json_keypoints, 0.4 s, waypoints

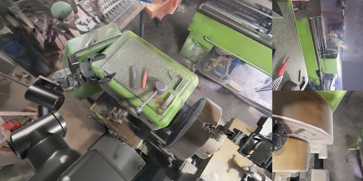R 560 -245 13, 20 35 -92, 21 -93 -31, 0. L 372 341 134, 93 -25 -28, -26 -97 0, 103. Camera 220 16 794, 20 22 -96, 73 -68 0
{"right": {"points": [536.1, -287.0, 123.1, 558.1, -236.0, 16.2, 562.4, -254.5, 10.1]}, "left": {"points": [261.1, 369.9, 167.7, 356.7, 281.1, 134.0, 388.1, 400.0, 134.0]}}

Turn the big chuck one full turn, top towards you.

{"right": {"points": [497.2, -291.2, 105.3, 519.2, -239.3, -1.1, 524.1, -257.7, -7.2]}}
